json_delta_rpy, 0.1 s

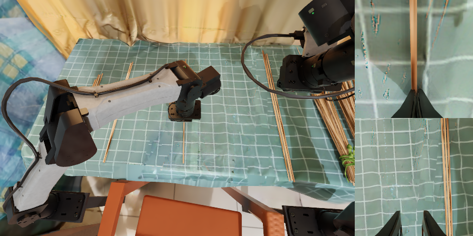R 312 -239 223, 45 -3 -89, -4 -100 1, 22. L 305 6 13, 10 1 -100, 1 -100 0, 3. Camera 52 1 542, 43 5 -90, 6 -100 -3

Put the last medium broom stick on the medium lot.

{"right": {"position": {"x": -0.1, "y": -0.1, "z": 0.8}, "rotation": {"roll": 0.0, "pitch": -0.1, "yaw": -0.1}}, "left": {"position": {"x": -0.4, "y": 0.8, "z": 9.3}, "rotation": {"roll": 0.0, "pitch": 0.1, "yaw": 0.1}, "grip": 0.00}}
